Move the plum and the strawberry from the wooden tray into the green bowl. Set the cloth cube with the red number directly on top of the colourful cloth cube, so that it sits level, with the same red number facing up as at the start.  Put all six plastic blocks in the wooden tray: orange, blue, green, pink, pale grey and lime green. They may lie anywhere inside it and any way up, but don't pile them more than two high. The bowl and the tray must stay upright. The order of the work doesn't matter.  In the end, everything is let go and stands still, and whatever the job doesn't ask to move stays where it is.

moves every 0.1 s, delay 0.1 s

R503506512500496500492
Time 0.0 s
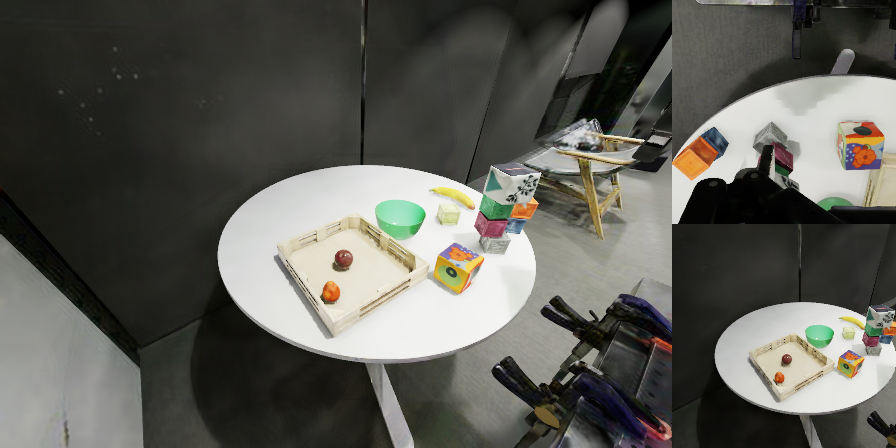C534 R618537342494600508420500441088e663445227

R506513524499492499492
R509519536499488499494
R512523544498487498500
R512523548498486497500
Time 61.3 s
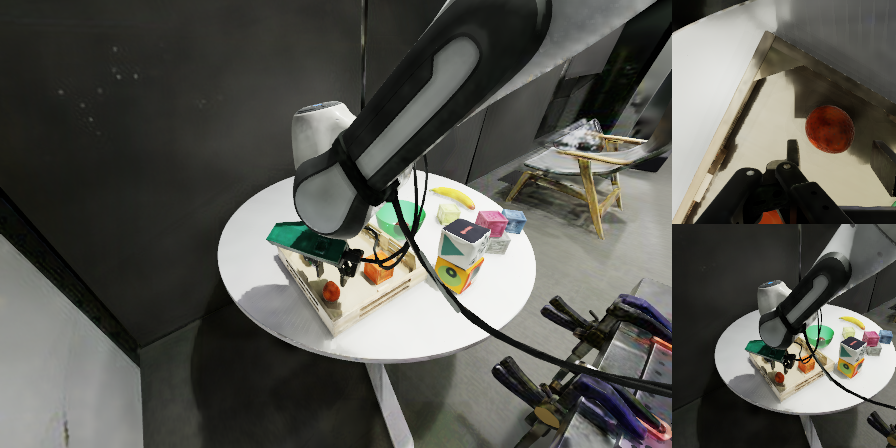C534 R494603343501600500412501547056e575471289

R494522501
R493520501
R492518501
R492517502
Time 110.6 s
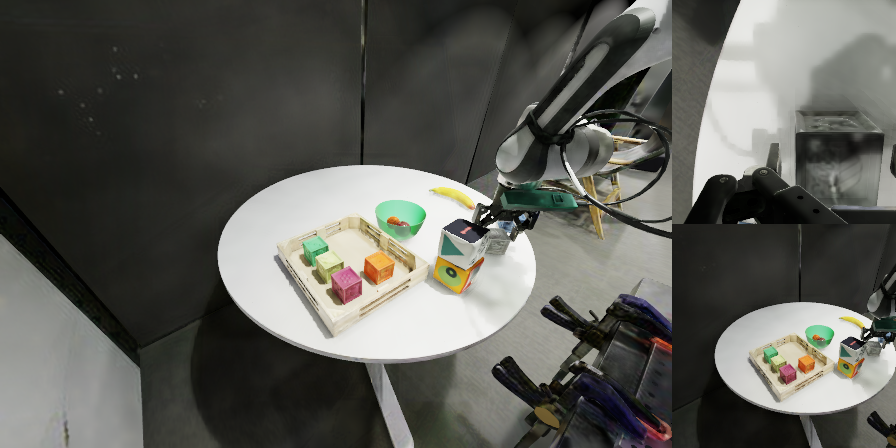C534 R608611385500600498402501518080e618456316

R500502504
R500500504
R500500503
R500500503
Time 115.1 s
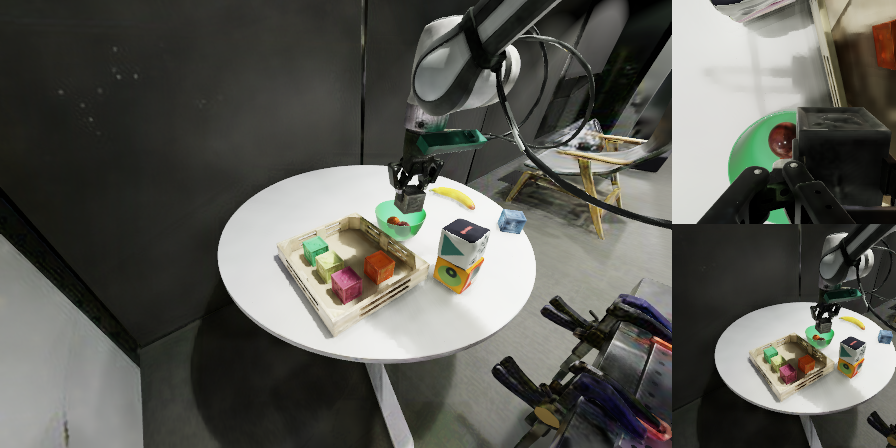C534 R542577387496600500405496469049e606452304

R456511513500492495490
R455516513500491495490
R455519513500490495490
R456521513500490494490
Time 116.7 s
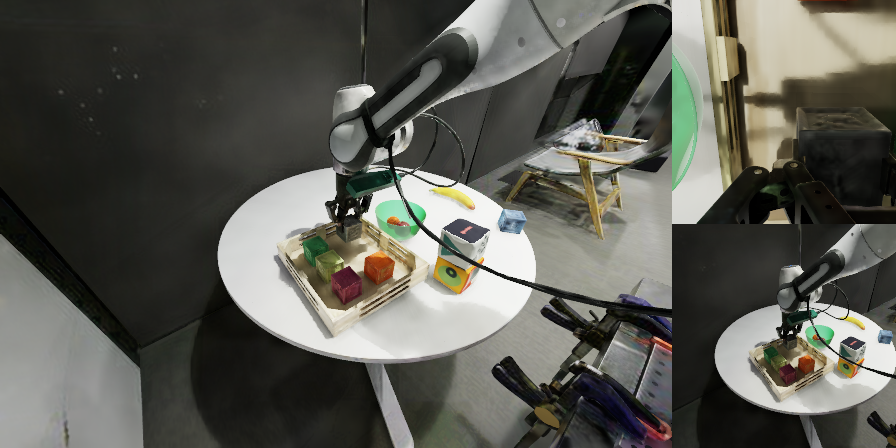C534 R505602390497600498415496447049e585485317

R498518507503499496490
R498517507503499496490
R499517506503499496490
R499517506503499496490
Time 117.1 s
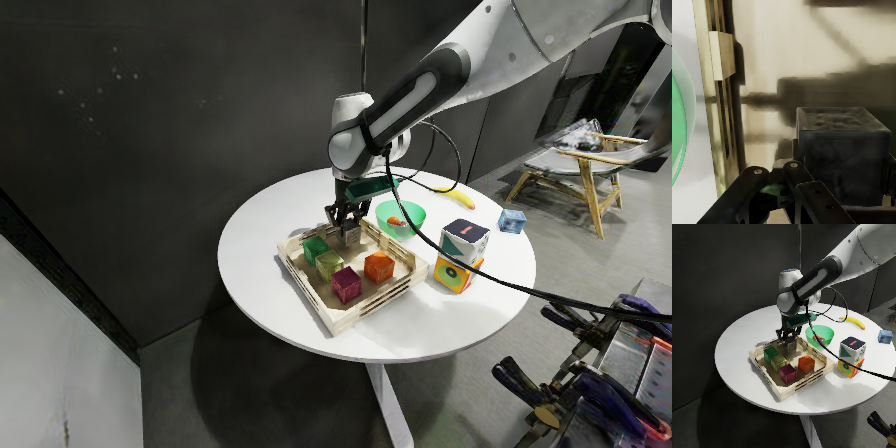C534 R505605391497600497415496447049e584488317

R499517506503499497490
R499517506503499497490
R499515506503499497490
R499513506503499497490
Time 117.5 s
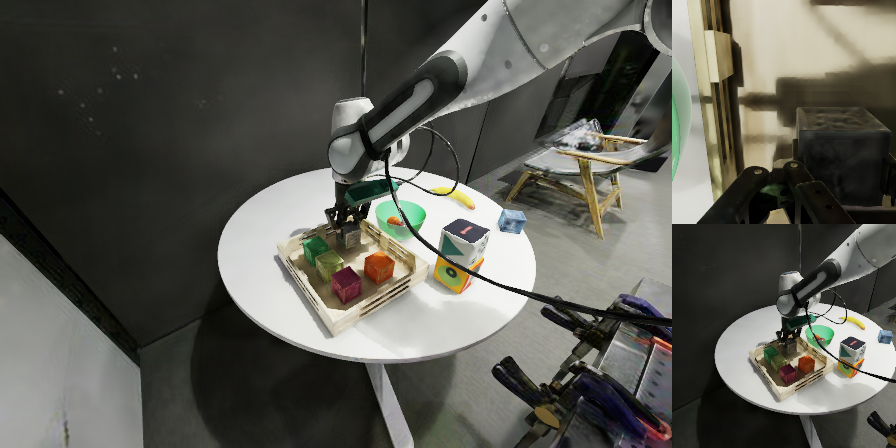C534 R505607391497600497415496447049e584489318

R499511506503499497490
R499510506503499497490
R499509506503499497490
R499509506503499497490
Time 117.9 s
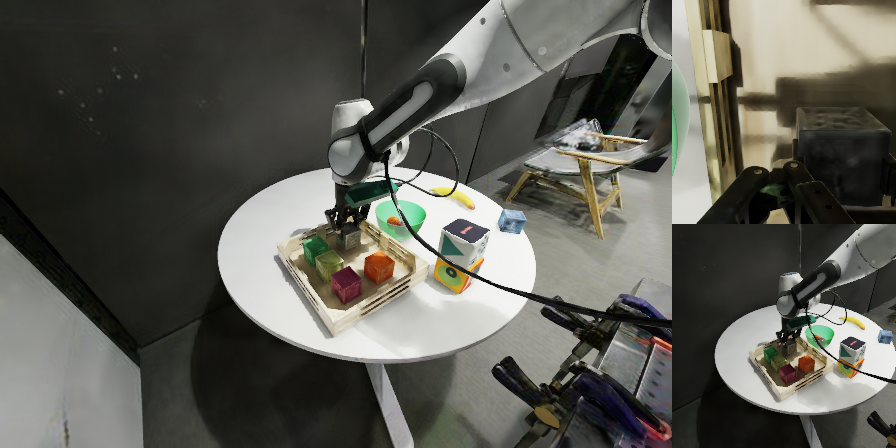C534 R505608391497600497415496447049e584490318

R499509505503499497490
R500507503502500497490
R500504502
hold
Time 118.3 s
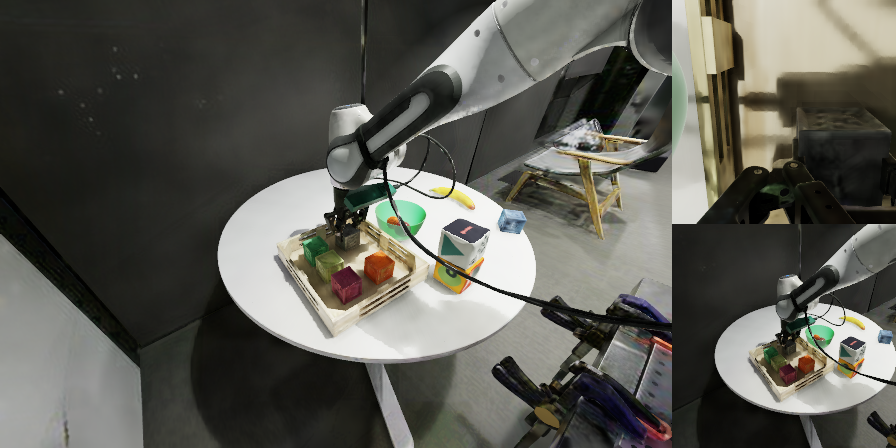C534 R504610392499600499417499445049e583492318

R502498501
R503497500
R503497499
R503498498
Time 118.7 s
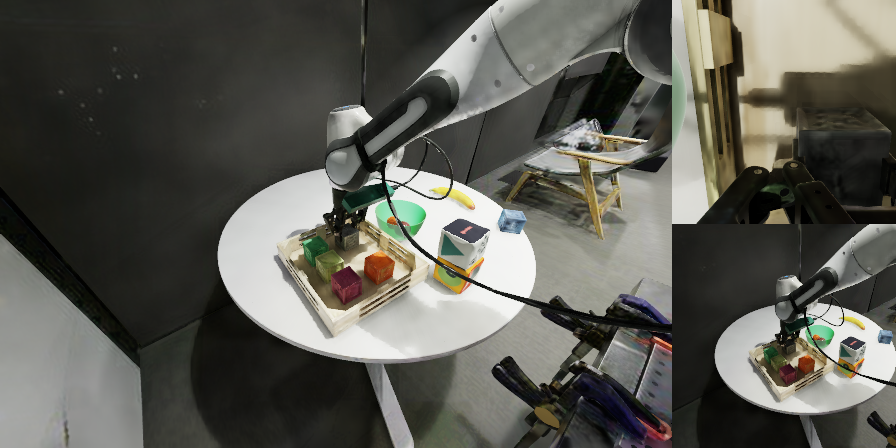C534 R504610393500600501416500446049e582493318

R502499497
R502499498
R501499498
R501499498
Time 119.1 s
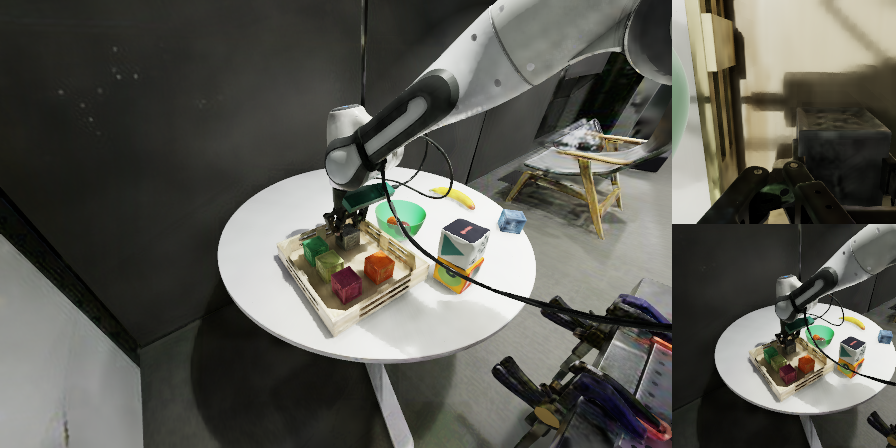C534 R504610393501600500416501446049e582493318

R501499498
R501498499500500501531
R501497499500500501531
R501497499500500501531
R501496499500500501523
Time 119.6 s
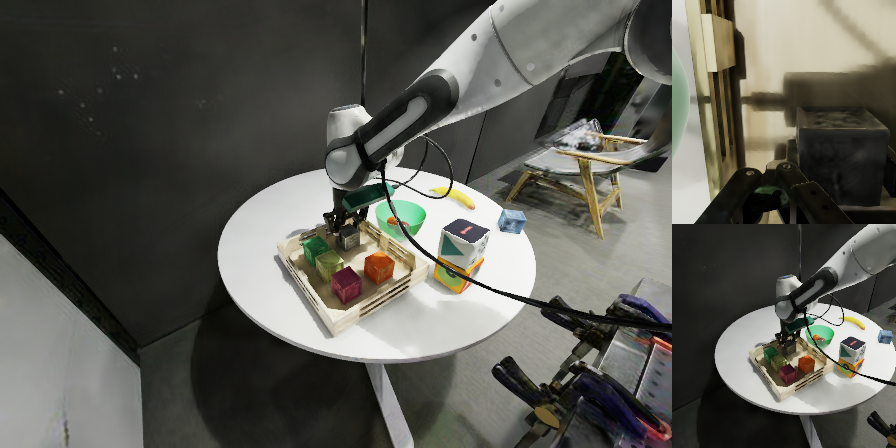C534 R504610393501600500416501446061e582493318

R501483498500500500514
R501471498
R511455499499499500500
R521444499499497500500
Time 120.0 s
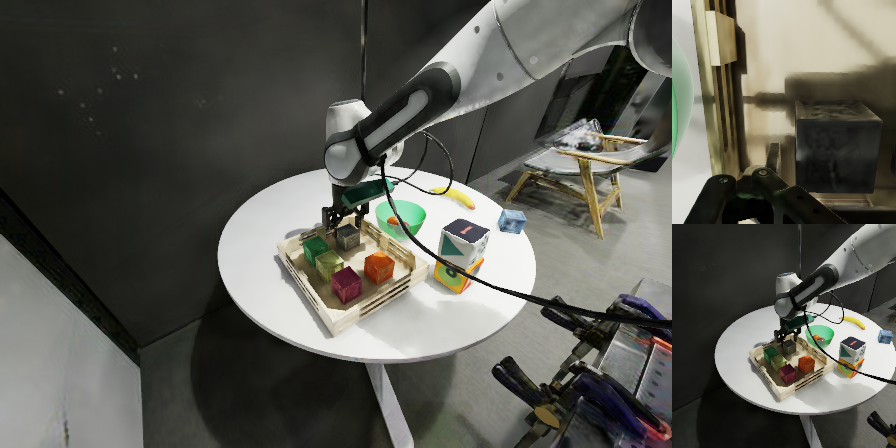C534 R504606393500600500416500446080e583491317

R536451499499495500500
R548462499499492500500
R554475498498491500500
R556486497498490500500
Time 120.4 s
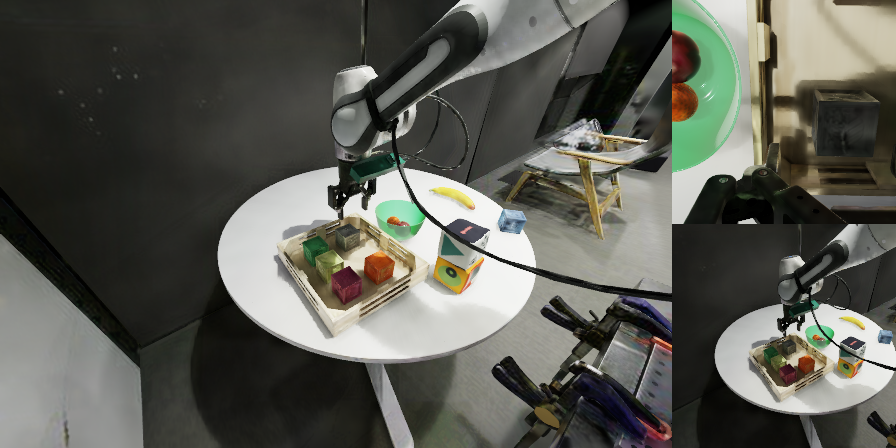C534 R511592395501600501417501444080e587480316

R555491497499490501500
R550493497500489502500
R549494498500489503500
R549494498500489503500
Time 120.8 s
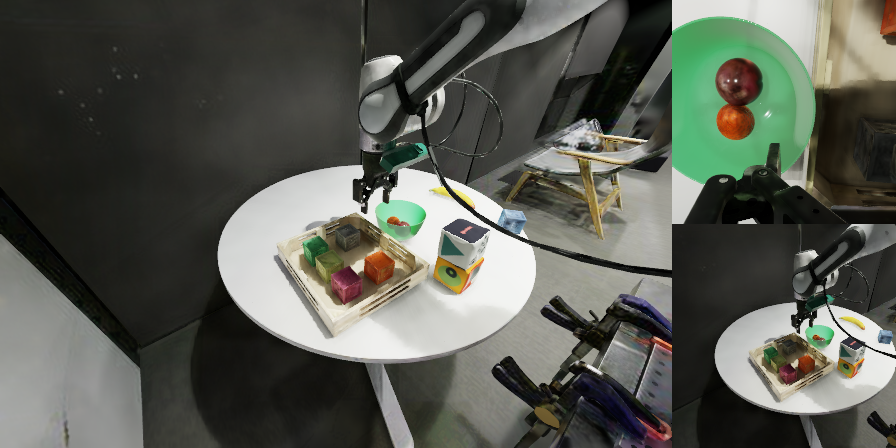C534 R526590397503600499421502439080e594471316

R547494498501490503500
R547495499501490503500
R547495499501489503500
R546495499501489503500
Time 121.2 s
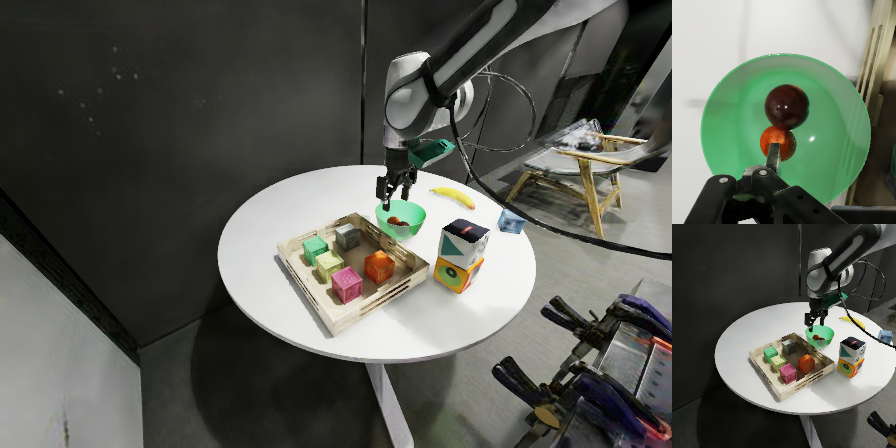C534 R541589399503600499425501434080e601465316

R546496500501490503500
R546497500501490503500
R544497500501490503500
R545498501501489504500
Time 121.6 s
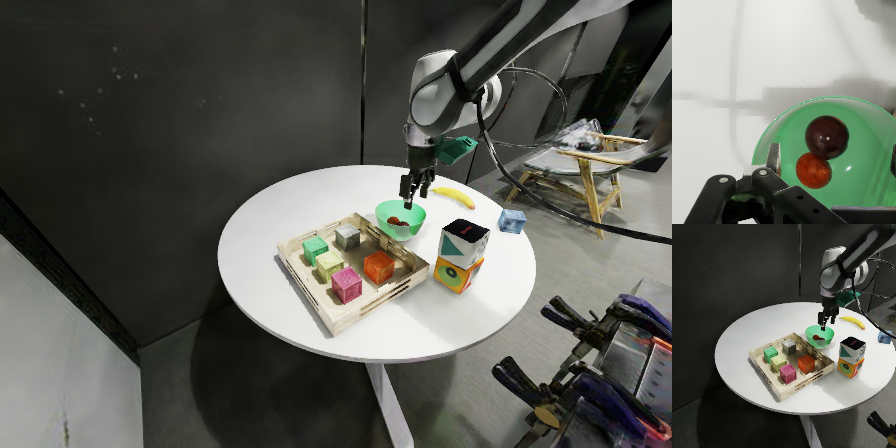C534 R555589400503600498430501429080e607461315

R545498501502489504500
R543499502502490504500
R544499501502490503500
R544499502502490503500
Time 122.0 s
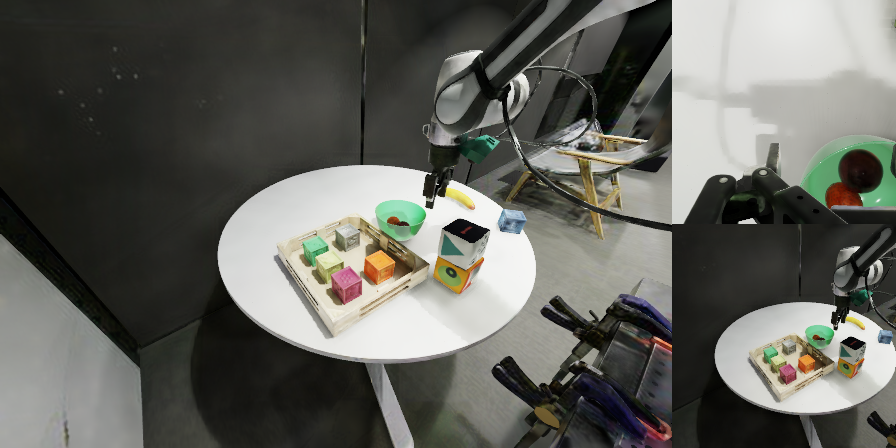C534 R570589402503600498435500424080e613457315

R542499502502490503500
R543500503502490503500
R544500504502490503500
R542500504502490503500
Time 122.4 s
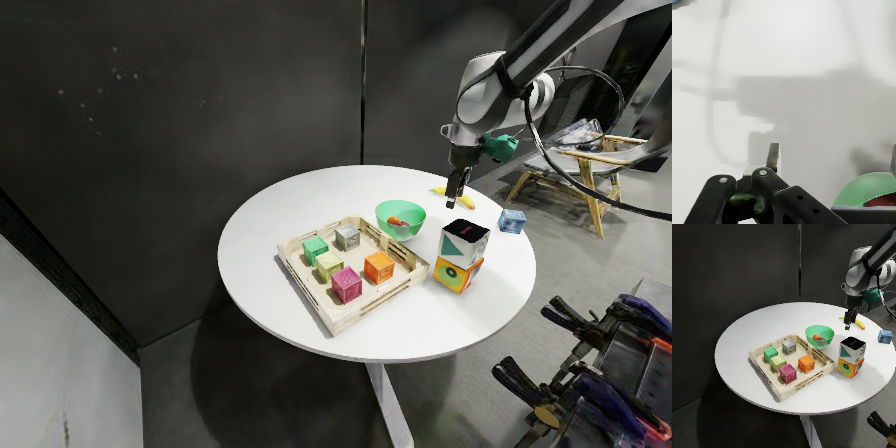C534 R584590403503600497440500420080e618456316

R543501504503490503500
R543501505503490503500
R542501505503490503500
R543502505503490503500
